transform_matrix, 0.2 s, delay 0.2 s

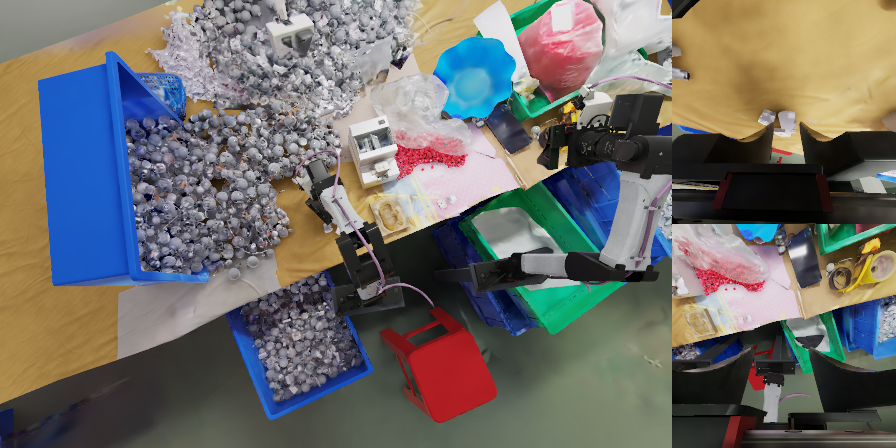R 274 -271 324, 47 0 -88, 0 -100 0, 87. L 271 302 31, 0 9 -100, 59 -81 -7, 41. Camera 67 323 1117, 16 -2 -99, -16 -99 0
right matrix: 0.884 -0.002 0.468 0.274 -0.002 -1.000 -0.001 -0.271 0.468 0.000 -0.884 0.324; gripper: 0.087
left matrix: 0.809 0.587 0.001 0.271 0.585 -0.806 0.093 0.302 0.056 -0.074 -0.996 0.031; gripper: 0.041

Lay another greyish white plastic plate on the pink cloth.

right matrix: 0.883 -0.002 0.469 0.274 -0.002 -1.000 -0.001 -0.271 0.469 0.000 -0.883 0.324
left matrix: 0.812 0.583 -0.032 0.269 0.582 -0.804 0.122 0.302 0.045 -0.118 -0.992 0.021; gripper: 0.042
